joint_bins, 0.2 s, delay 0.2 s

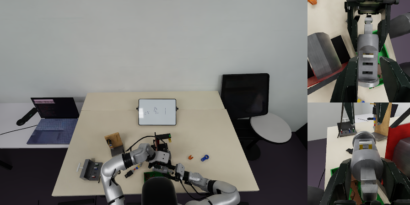R joints -48 -82 89 -19 63 -40 19, 229 -47 118, 33 94 -7, 94 -33 -3, 36. L joints -107 44 -72 -5 -52 50 -63, 239 -26 172, -16 -45 -88, -95 32 1, 25. Camera -55 12 1009, 67 -2 -75, -5 -100 -2

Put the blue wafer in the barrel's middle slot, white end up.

128 128 128 128 128 128 128 0 125 135 132 122 121 140 133 81
